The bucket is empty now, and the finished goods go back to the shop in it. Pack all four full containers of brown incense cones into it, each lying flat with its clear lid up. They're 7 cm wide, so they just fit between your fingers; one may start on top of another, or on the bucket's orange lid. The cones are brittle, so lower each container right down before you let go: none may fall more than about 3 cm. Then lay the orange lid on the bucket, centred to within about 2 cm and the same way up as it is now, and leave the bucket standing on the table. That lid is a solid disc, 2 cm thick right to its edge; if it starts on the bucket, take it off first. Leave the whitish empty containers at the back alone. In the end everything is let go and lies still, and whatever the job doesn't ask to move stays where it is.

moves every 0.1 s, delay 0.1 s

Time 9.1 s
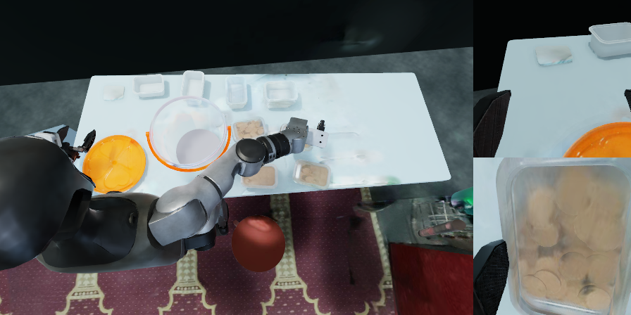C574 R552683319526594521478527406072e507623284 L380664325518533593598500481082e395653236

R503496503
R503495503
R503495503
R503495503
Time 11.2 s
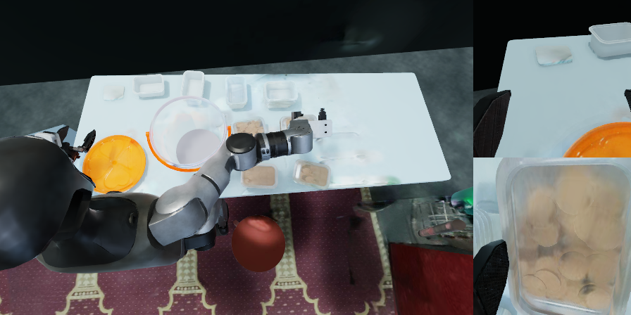C574 R551671325527585545513543411072e504623286 L380664325518533593598500481082e395653236

R487462530516463481490
R482462529515462481490
R476460525514461482490
R473459522513460482490
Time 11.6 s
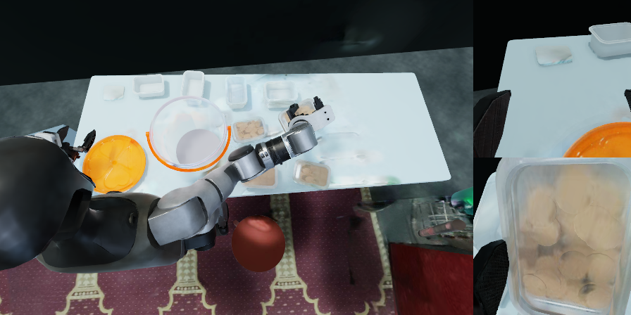C574 R548662331520571567554549432072e507628280 L380664325518533593598500481082e395653236

R467457518511459483490
R462458515509458484490
R455458511507458485490
R451459507506458485490
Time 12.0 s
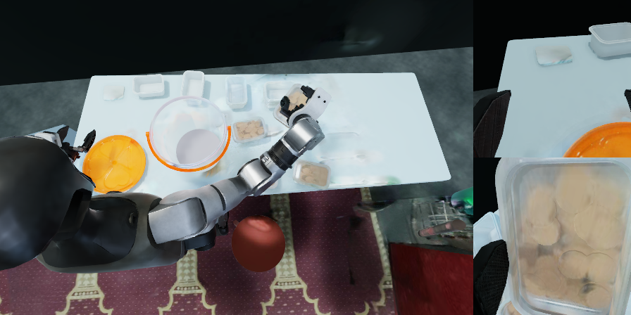C574 R540650334499562578585541468072e512627273 L380664325518533593598500481082e395653236

R446459502504458486490
R443460498503458487490
R439461493502458488490
R436464489501459489490
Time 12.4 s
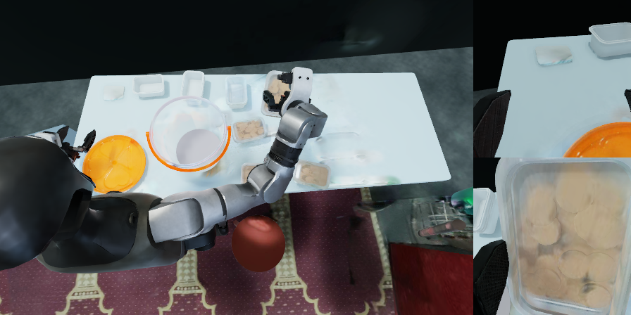C574 R524636334473561574596527512072e517619270 L380664325518533593598500481082e395653236

R435468485500461490490
R435472482500462491490
R439479480500465492490
R443484480500468492490
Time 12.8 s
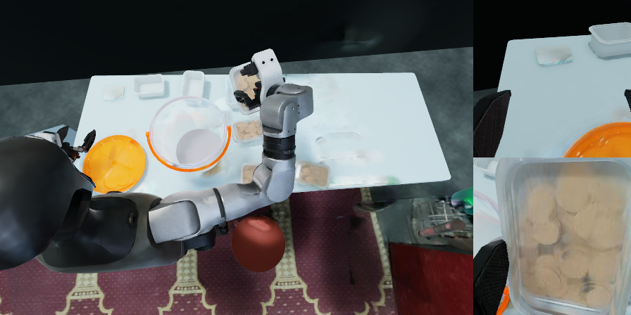C574 R503625329451566558583515553072e519611269 L380664325518533593598500481082e395653236

R459491485499478495490e500481500
R474495489499486497490e501483497
R487499494499493500490
R492499498500496501490
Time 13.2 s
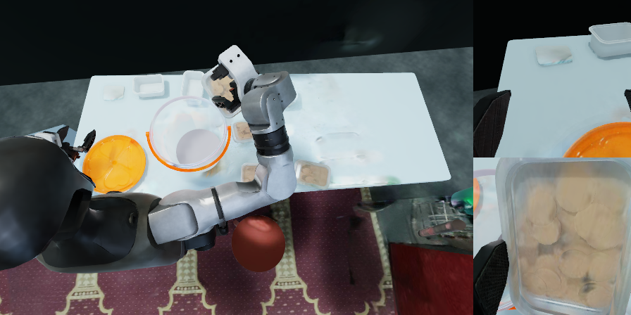C574 R491621324444570544569510572072e519605269 L380664325518533593598500481082e395653236

R497498499
R498498500
R498497500
R498497500
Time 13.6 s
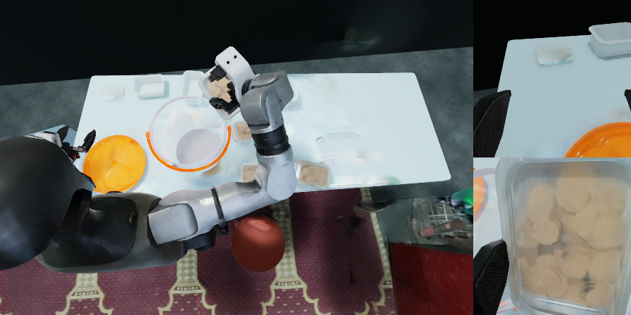C574 R490622324443570543568511573072e519605269 L380664325518533593598500481082e395653236

R498497500
R498497500
R498497500
R498497500
R498497500
R499498500
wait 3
R499498500
hold
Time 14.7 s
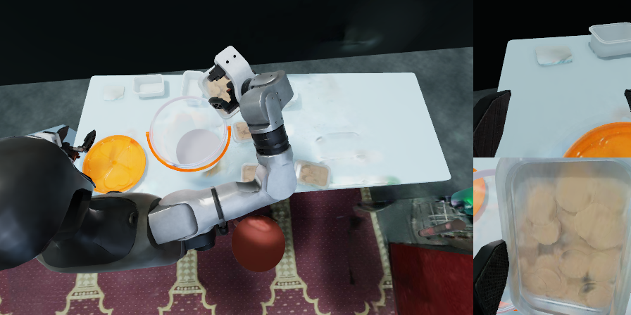C574 R490621324442569543567511573072e519604269 L380664325518533593598500481082e395653236

hold
hold
R485504492497492501490
R470510485495485501490
R459517479492479500490
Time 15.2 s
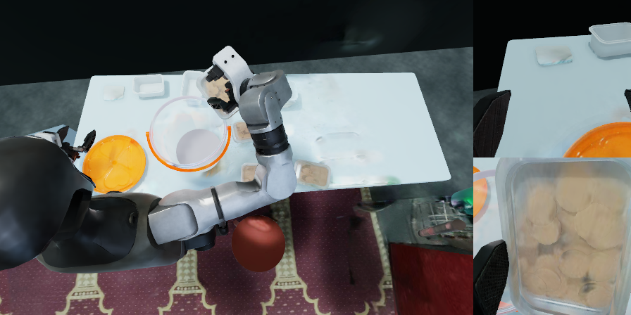C574 R487621323441570540564511576072e518605270 L380664325518533593598500481082e395653236

R457521477490478500490
R464529478489480497490
R469537480489482494490e494505512
R476543483490485491490e493506512
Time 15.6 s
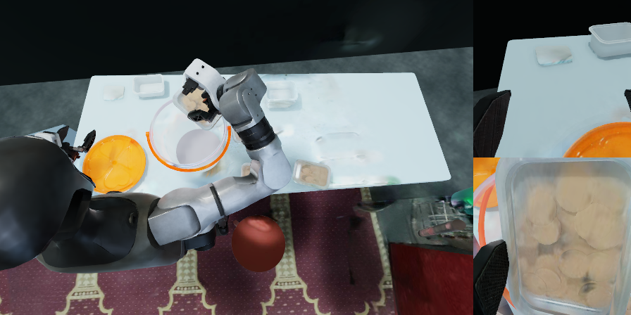C574 R474628317434573518544518588072e517607275 L380664325518533593598500481082e395653236

R480545485491486490490
R485549487491488488490
R491550490493490486490
R497552494496492483490
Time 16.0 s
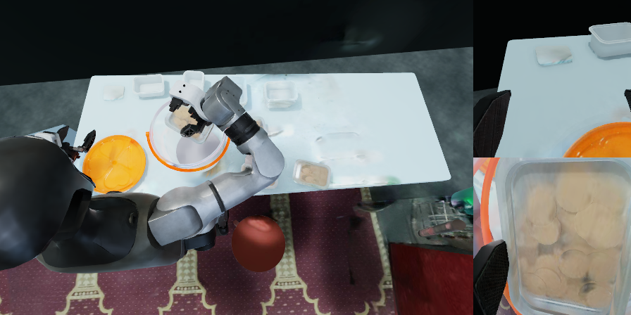C574 R467643311442581499532524592072e514610279 L380664325518533593598500481082e395653236

R499552495497493483490
R500550496498494483490
R502548497499494484490
R504544499500495484490
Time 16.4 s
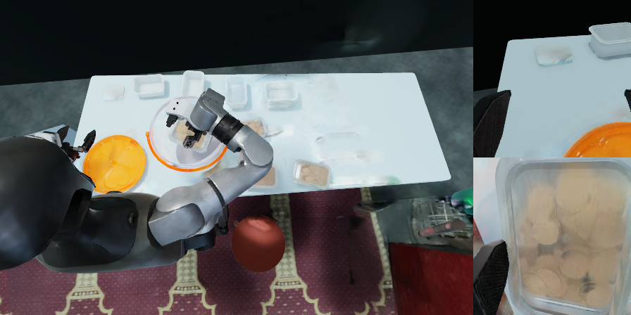C574 R466660309458590490528523593072e510615284 L380664325518533593598500481082e395653236

R504541501501495485490
R503535501502496488490
R503531501502497491490
R502524501502497495490
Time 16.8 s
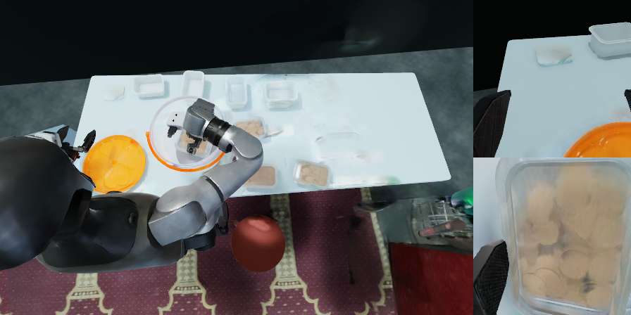C574 R467674308473596488527519594072e505620286 L380664325518533593598500481082e395653236

R500520501501497498490
R499513502
R498509502
R498505502501499499514
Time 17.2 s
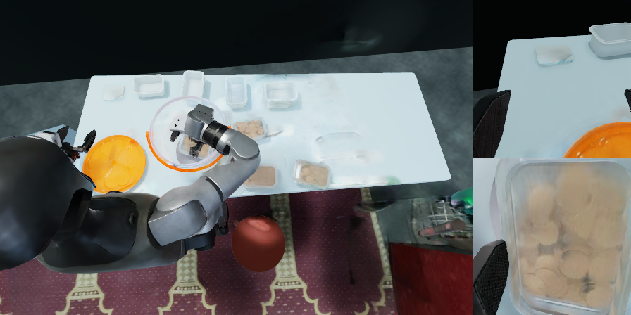C574 R468680308476596488526518595072e504623286 L380664325518533593598500481082e395653236

R498504501501499500511
R498503500501499500509
R498502500
R498500501
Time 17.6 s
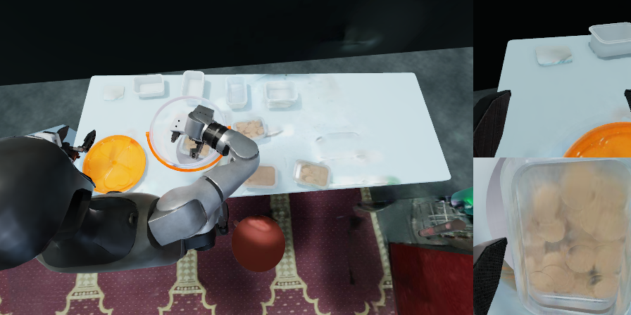C574 R468681308476596488526518595081e504624286 L380664325518533593598500481082e395653236

R497500501
R498500501
R498500501
R498500501
R498500501
R498500501
R498500501
R498500500
R498500500
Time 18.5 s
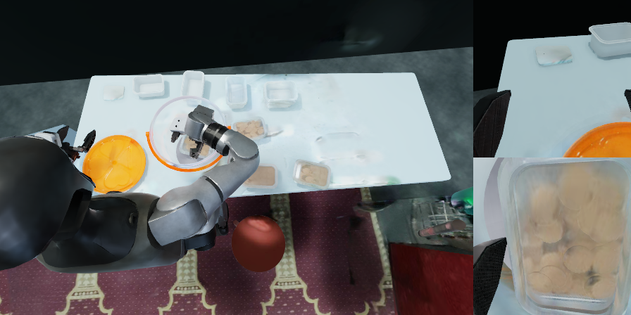C574 R468681308477597489526517595081e504624286 L380664325518533593598500481082e395653236

R498500500
hold
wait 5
R501486500
R502471501
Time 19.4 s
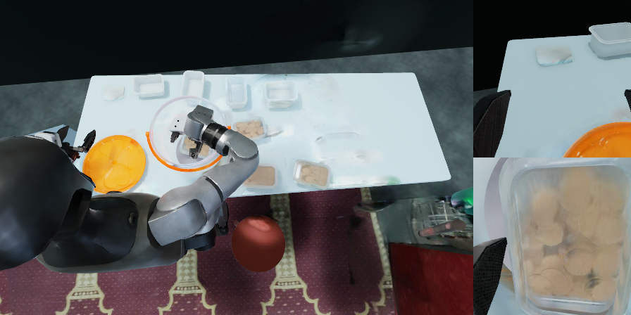C574 R468681309476597489525517595081e504623286 L380664325518533593598500481082e395653236

R502456500503500507500
R501451498505500514500
R500447498509500521500
R497445500512500525500
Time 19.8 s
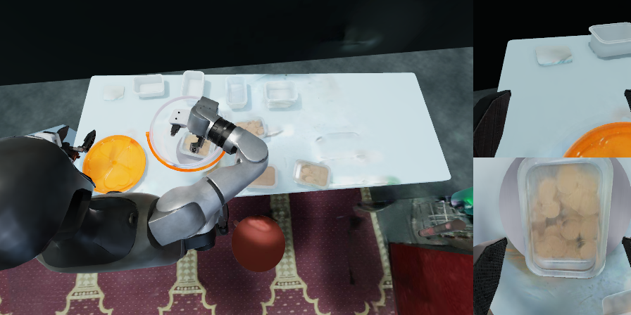C574 R470665310467594496525513596081e511616281 L380664325518533593598500481082e395653236

R499446502513500526500
R501446505515500525500
R506449506514501522500
R509450507514502520500
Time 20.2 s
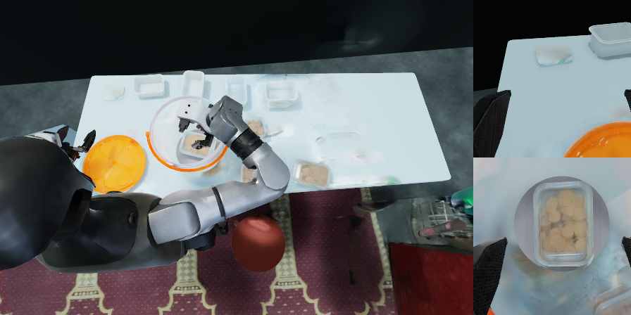C574 R473652309446584507525508596081e518612270 L380664325518533593598500481082e395653236

R514453508514504517500
R519455508514505515500
R527458506515507512500e505510473
R533460504516509510500e503515473
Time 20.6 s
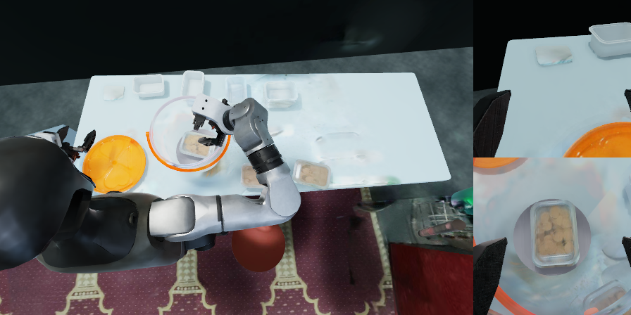C574 R478640310432571520530502595081e521609259 L380664325518533593598500481082e395653236

R546473498516511501500
R553482493515512494500
R555502486513509485500
R555516482510506479500
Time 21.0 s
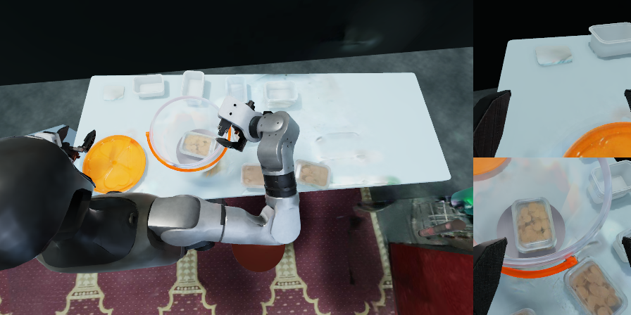C574 R493633308434564539542488590081e521615248 L380664325518533593598500481082e395653236

R549532476505500473500e495497465
R544540473501496471500e495492468
R537545469497491472500
R534546468495488474500
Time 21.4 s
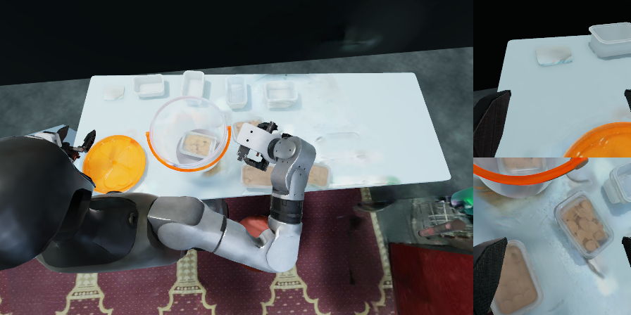C574 R510645298456579542537473589081e519615236 L380664325518533593598500481082e395653236

R532549463490484475500
R531551460487482476500e499489491
R523548466488484482500e500490496
R515544474490488488500
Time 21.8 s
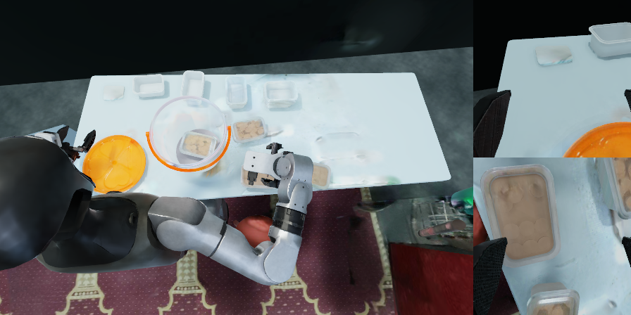C574 R521661287475593528513475596081e518615232 L380664325518533593598500481082e395653236

R506531486494494494500
R503522491496497497500
R501511494
R501506495
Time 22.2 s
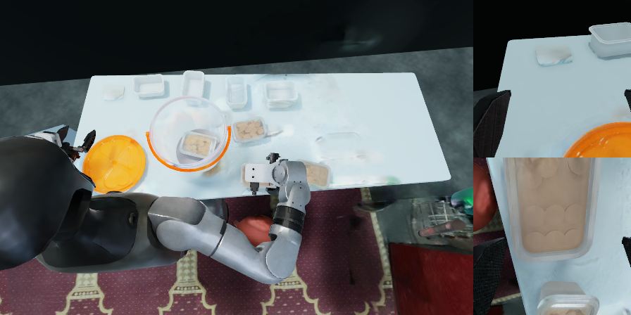C574 R524671283481596521503479598081e518615233 L380664325518533593598500481082e395653236

R501502495
R501501495
R501501496
R501501496
R501501496
R500501496
R500501496
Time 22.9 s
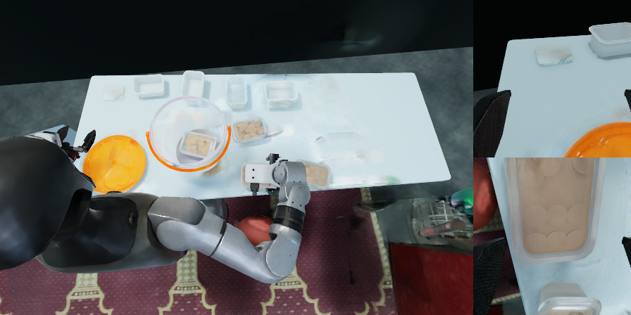C574 R524672283481596520502480598081e518616233 L380664325518533593598500481082e395653236

R500501497
R500500497
R500500497
R500500497
R501500497
R501500497
hold
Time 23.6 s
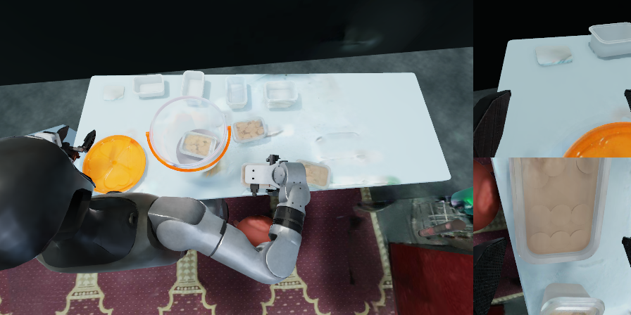C574 R524672282481596519502481598081e518616233 L380664325518533593598500481082e395653236

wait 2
R499504498
R498508497499501500500
R497515497
R498520497
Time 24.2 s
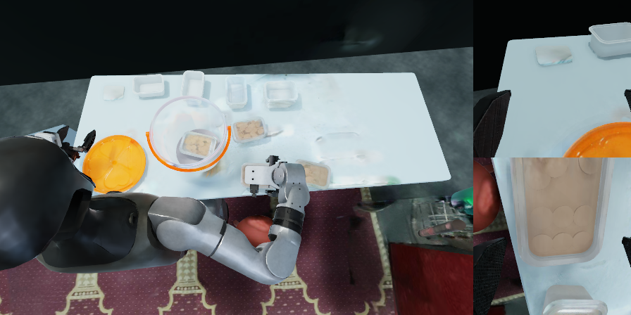C574 R524673282481596520503481598081e518616233 L380664325518533593598500481082e395653236

R499517505
R500512510
R500507509
R501509503
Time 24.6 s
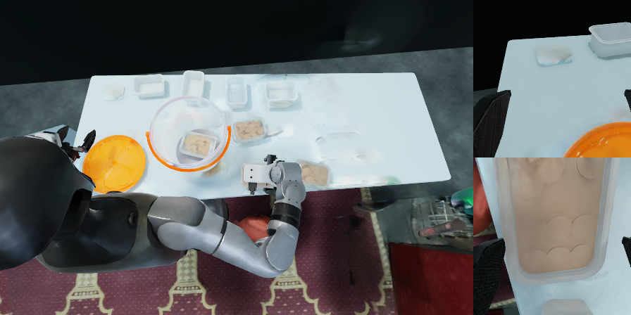C574 R523678285481596520503480598081e518619235 L380664325518533593598500481082e395653236

R500511498
R500509498
R499508497495500500500
R499508496491500501500
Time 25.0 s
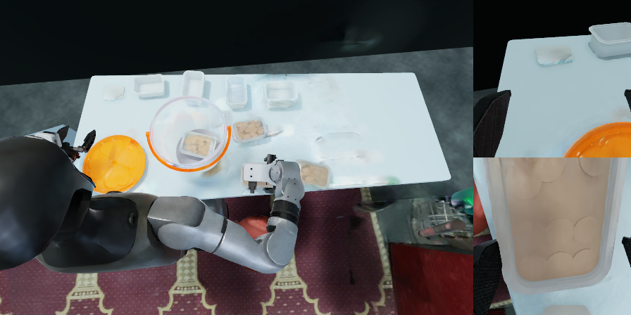C574 R523681285481596519504482598081e518620237 L380664325518533593598500481082e395653236

R499509494487500500500
R500509493486500500500
R499508493486501501500
R499506494490501501460
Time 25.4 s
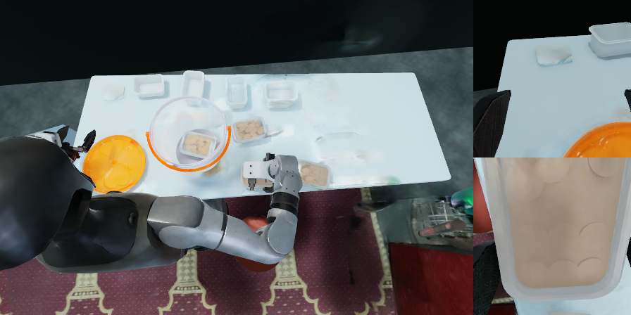C574 R523683284481598507503494600081e519621241 L380664325518533593598500481082e395653236

R499504495495501501460
R499502496498500501460
R499502497498500501460
R499502497498500501460
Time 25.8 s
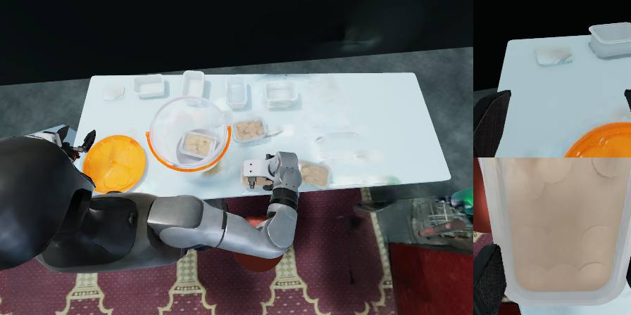C574 R523684284481598502503499600071e519621243 L380664325518533593598500481082e395653236

R499502497
R498502497
R498502497
R498502497
R499502497
R499502497
R499502497
R498502497
R498502497
R498502497
R499486500500502500490
R499470503501503500490
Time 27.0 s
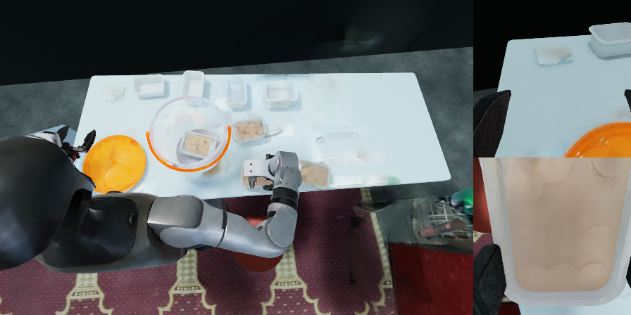C574 R523684284481598501503499600071e519621243 L380664325518533593598500481082e395653236

R500457523507511500490
R500454544514517499490
R501455553516523500490e504487513
R501455554516525502490e504486517
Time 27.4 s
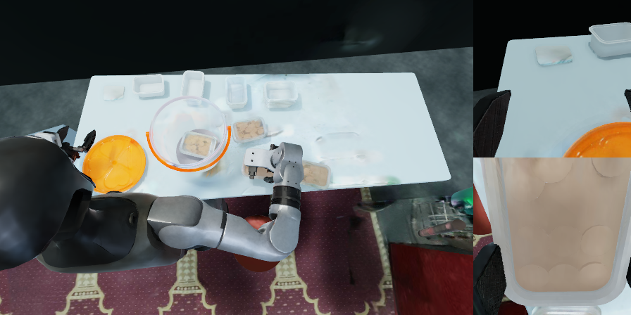C574 R524671291484598511517492598071e520617243 L380664325518533593598500481082e395653236

R499454552516526505490
R496453549516526507490
R491450545515523510490
R487449542515521511490
